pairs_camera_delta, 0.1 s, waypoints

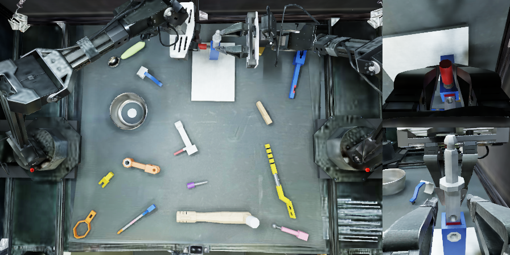R 79 -244 748, -100 0 1, 0 -100 9, 30. L 18 -244 784, 35 9 93, 15 -99 4, 15. Camera 855, -2 -8 -100

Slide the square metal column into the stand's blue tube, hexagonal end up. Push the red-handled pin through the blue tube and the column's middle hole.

R: position x=+0 y=+0 z=+0 rotation rx=+0.3 ry=+0.4 rz=+0.0 grip=+1 | L: position x=+10 y=+3 z=-3 rotation rx=-0.8 ry=+0.4 rz=-0.1 grip=-15
